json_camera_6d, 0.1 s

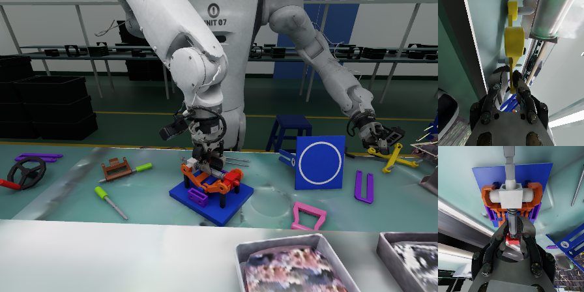R -22 60 528, 4 88 47, 60 -40 69, 16. L 547 26 697, -1 81 -58, 12 -57 -81, 6. Camera 394, 0 -87 -49
{"right": {"position": [-0.022, 0.060, 0.528], "rotation": [-0.800, -0.252, 0.544, 0.598, -0.401, 0.694], "gripper": 0.016}, "left": {"position": [0.547, 0.026, 0.697], "rotation": [0.993, 0.076, 0.091, 0.118, -0.575, -0.810], "gripper": 0.006}}

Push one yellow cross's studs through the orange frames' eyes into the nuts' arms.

{"right": {"position": [-0.021, 0.059, 0.528], "rotation": [-0.800, -0.252, 0.544, 0.598, -0.401, 0.694], "gripper": 0.028}, "left": {"position": [0.547, 0.026, 0.697], "rotation": [0.993, 0.076, 0.091, 0.118, -0.574, -0.811], "gripper": 0.000}}
